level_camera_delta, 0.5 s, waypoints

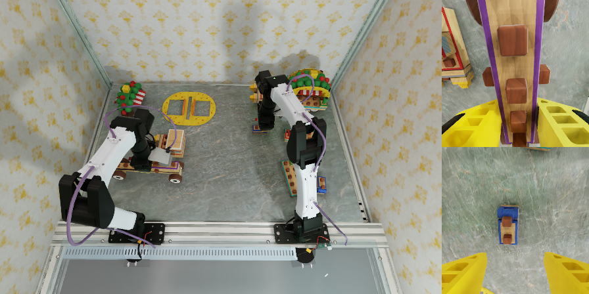R 189 851 607, 1 100 7, 3 7 -100, 58. L -264 824 392, -1 100 -2, -7 -2 -100, 31. Camera 954, 1 87 49, 100 -1 0

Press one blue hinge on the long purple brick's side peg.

R497520509491502501499 L500500500500500500469
